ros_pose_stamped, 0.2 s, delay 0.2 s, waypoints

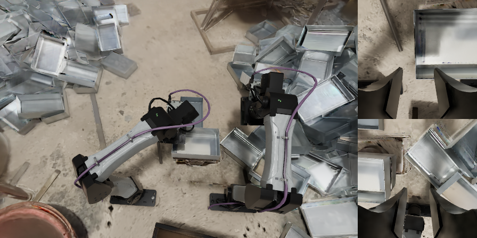R 253 -231 279, 47 6 -88, 6 -100 -4, 34. L 192 51 225, 47 -1 -88, -3 -100 0, 48. Camera -142 5 919, 52 3 -85, 6 -100 0
right_pose: {position: {x: 0.2530, y: -0.2312, z: 0.2793}, orientation: {x: -0.969, y: -0.022, z: -0.245, w: 0.024}}
right_gripper: {position: 0.0342}
left_pose: {position: {x: 0.1922, y: 0.0511, z: 0.2245}, orientation: {x: 0.970, y: -0.014, z: 0.243, w: 0.002}}
left_gripper: {position: 0.0479}

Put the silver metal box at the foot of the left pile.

right_pose: {position: {x: 0.2576, y: -0.2396, z: 0.2815}, orientation: {x: -0.968, y: -0.008, z: -0.249, w: 0.007}}
right_gripper: {position: 0.0345}
left_pose: {position: {x: 0.1960, y: 0.0516, z: 0.2227}, orientation: {x: 0.967, y: -0.004, z: 0.254, w: -0.004}}
left_gripper: {position: 0.0467}
